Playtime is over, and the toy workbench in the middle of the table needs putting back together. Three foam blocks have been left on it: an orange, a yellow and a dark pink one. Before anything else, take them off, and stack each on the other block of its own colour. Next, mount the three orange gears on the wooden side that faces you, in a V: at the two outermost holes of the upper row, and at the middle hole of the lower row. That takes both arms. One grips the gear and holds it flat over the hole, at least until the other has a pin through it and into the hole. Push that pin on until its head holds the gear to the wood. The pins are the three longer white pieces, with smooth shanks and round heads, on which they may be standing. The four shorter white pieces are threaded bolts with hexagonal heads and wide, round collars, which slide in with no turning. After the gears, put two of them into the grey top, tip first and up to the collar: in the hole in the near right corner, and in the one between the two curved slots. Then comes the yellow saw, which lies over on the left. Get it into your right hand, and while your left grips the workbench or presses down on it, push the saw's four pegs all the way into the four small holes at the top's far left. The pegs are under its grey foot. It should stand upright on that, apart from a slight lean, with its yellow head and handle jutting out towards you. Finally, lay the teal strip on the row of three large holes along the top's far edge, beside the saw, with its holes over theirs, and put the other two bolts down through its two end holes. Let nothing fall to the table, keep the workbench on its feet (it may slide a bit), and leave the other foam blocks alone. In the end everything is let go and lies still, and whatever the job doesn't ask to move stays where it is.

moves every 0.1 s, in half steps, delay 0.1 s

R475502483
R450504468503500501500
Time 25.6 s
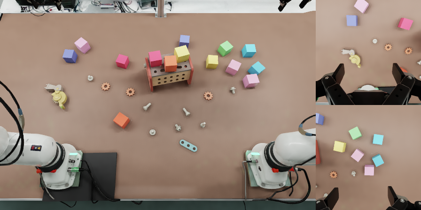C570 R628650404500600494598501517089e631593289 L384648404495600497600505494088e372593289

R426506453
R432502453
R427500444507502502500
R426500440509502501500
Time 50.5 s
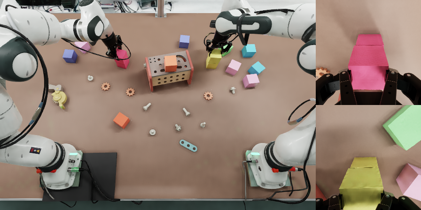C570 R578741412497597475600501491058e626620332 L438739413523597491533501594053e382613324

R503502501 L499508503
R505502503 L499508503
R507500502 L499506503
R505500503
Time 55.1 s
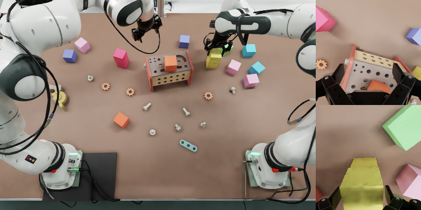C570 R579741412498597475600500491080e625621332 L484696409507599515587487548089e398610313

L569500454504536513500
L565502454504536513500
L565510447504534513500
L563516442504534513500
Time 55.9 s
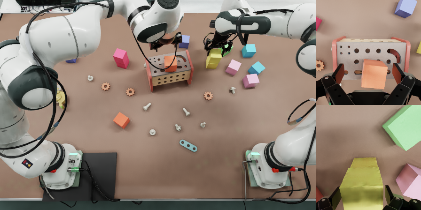C570 R579741412498597475600500491080e625621332 L504698393501597523598494521089e406612310

L520514472499518509500
L519512473499516509500
L515512476496516508500
L512510479496514508500
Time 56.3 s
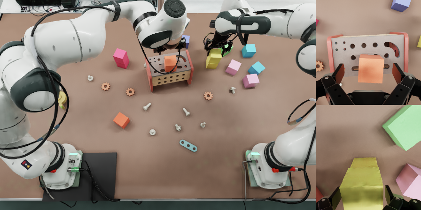C570 R579741412498597475600500491080e625621332 L508700389500597525599496514089e408612309

L509508482496512508500
L508508485498512507500
L510508484498512507500
L510508484496510506500
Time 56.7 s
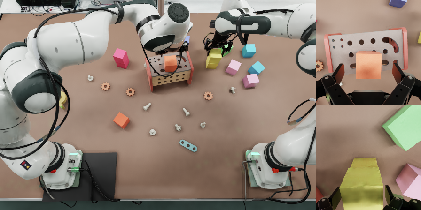C570 R579741412498597475600500491080e625621332 L510700387499597526599498511089e409613308

L505508488496508506500
L502506493496508506500
L499504496495506504500
L497502499495506504500
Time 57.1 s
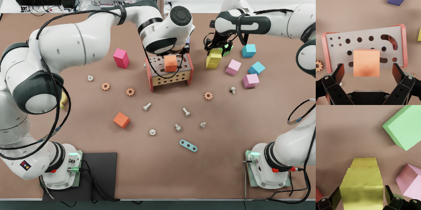C570 R579741412498597475600500491080e625621332 L511701385499597526600498509089e410613308

L497502499495506504500
L497502499495506504500
L499502498495504504500
L500502500
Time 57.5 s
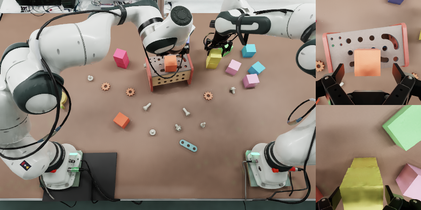C570 R579741412498597475600500491080e625621332 L511701385498597525600500508089e410613308

hold
hold
hold
L499520498
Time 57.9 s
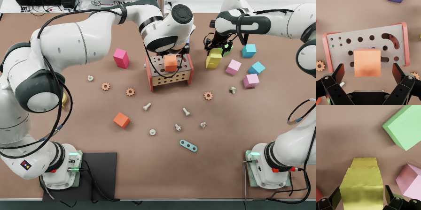C570 R579741412498597475600500491080e625621332 L511701385498597524600501507089e411614309

L499540498
L501538497
L501546497
L502544499
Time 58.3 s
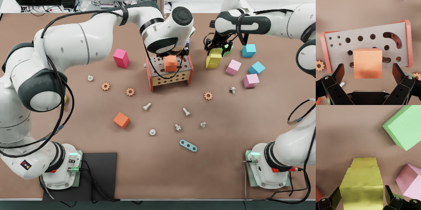C570 R579741412498597475600500491080e625621332 L511705385497597522600502507089e411615310

L501542502
L499538503505500496500
L497532503505498496500
L495526504505498496500
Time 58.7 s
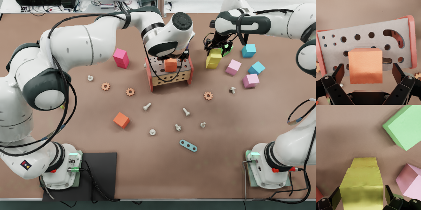C570 R579741412498597475600500491080e625621332 L512712385497598521600502505089e412617312

L494522502506496498500
L494522502506496498500
L494522502506496498500
L495520504508496498500
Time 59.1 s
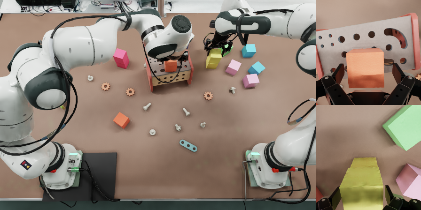C570 R579741412498597475600500491080e625621332 L511715385497598521600502505089e413618312

L495514504507496496500
L495510504507494496500
L493504504506494498500
L493502504506494498500
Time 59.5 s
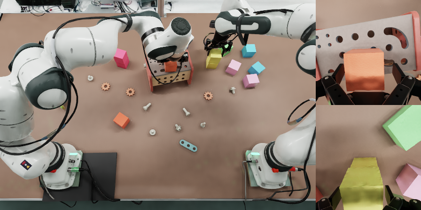C570 R579741412498597475600500491080e625621332 L512716385498598521600501504089e413618313

L493502504506494498500
L493502504506494498500
L494502502506496498500
L495500497
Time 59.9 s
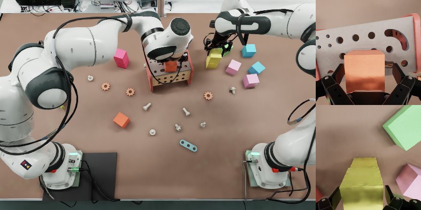C570 R579741412498597475600500491080e625621332 L511717386498597523600500506089e413618313

L494496496
L494492496
L495490497
L496492499
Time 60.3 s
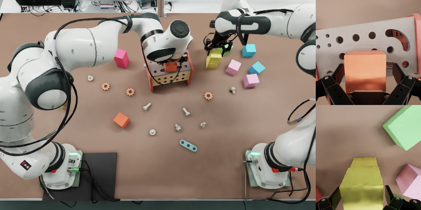C570 R579741412498597475600500491080e625621332 L511718385498597524600500507089e413618312

L497496499
hold
L500504500
L502504499
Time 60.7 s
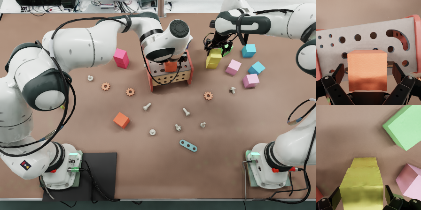C570 R579741412498597475600500491080e625621332 L511716385498597524600500507089e412617311

L503504501
L503502501
L503502501
L503502501
L503502501
L503502501
L503502501
L503502501
L503502501
L503502501500500500460
L503502501500500500460
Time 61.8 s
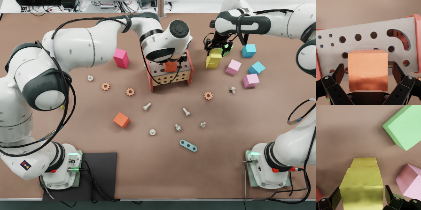C570 R579741412498597475600500491080e625621332 L510717385498597524600500507088e412617311

L503502501500500500460
L503502501500500500460
L503502501500500500460
L503502501500500500460
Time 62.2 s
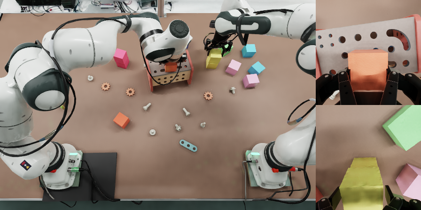C570 R579741412498597475600500491080e625621332 L510717385498597524600500507056e412617311

L503502501500500500460
L503502501500500500460
hold
hold
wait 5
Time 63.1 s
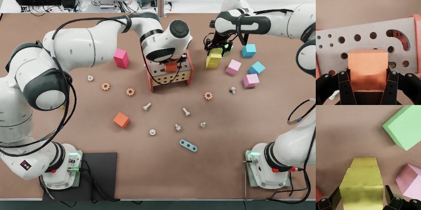C570 R579741412498597475600500491080e625621332 L511717385498597524600500507056e412617311

hold
L496466495
L493434492498498501490
L474420473498490501490
L450416451496484501490
L437426436494482502490
L419448419494478500490
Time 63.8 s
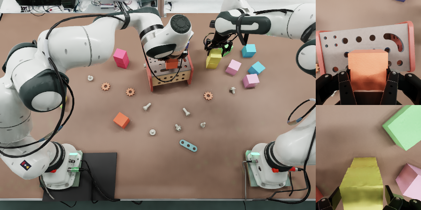C570 R579741412498597475600500491080e625621332 L510709385498597526599499511056e411614309

L408470410492476501490
L397484403492474501490
L414490423494480500490
L414496423496480499490
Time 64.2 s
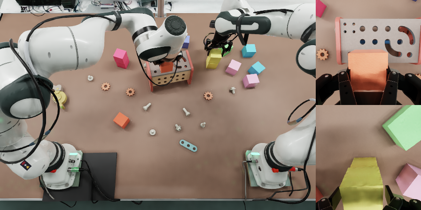C570 R579741412498597475600500491080e625621332 L502704376495597524598500522056e405607303

L416502422495478497490
L411506413495474497490
L425502430495480497490
L422504429495480497490
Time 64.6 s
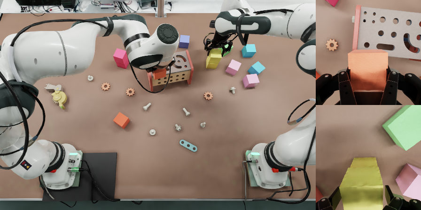C570 R579741412498597475600500491080e625621332 L492706367491597522594501533056e399601296

L419506425497478497490
L412512417497474497490
L425508432497480497490
L422508429497480497490
